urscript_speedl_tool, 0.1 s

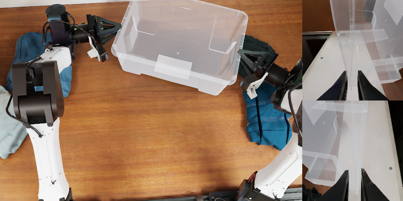R 287 746 453, -77 8 64, -6 -100 4, 17. L -96 744 549, 97 3 22, -3 100 -1, 16. Camera 876, 1 93 37, 100 -1 0

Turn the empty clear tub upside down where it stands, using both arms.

speedl(in_tool([-0.002, -0.003, -0.004, -0.01, -0.03, -0.01]), a=5) # right
rq_move(246) # right
speedl(in_tool([-0.002, -0.010, -0.003, -0.03, -0.01, 0.00]), a=5) # left
rq_move(251) # left
